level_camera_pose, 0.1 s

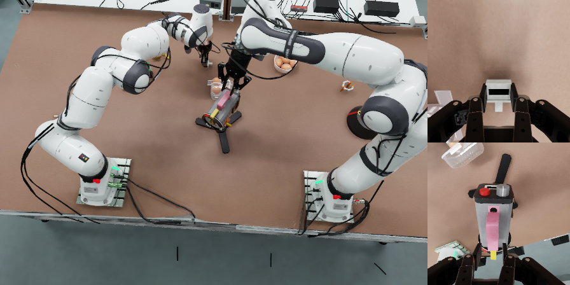R 66 947 585, -27 88 -40, 84 1 -54, 36. L -29 1242 939, 3 100 -2, 8 2 100, 36. Camera 1276, 1 93 36, 100 -1 0
R516737396473588460584501446036 L493810485503600498508502600036

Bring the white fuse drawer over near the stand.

L494815487502600500508500600000
